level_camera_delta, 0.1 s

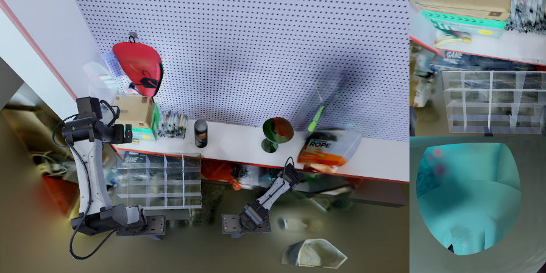R 448 1254 582, -19 27 94, -2 96 -28, 36. L -331 663 420, -3 87 49, 100 1 4, 98. Camera 1314, 0 85 53, 100 0 0

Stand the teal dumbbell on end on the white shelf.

R506488471499501485464 L500500500500500500501
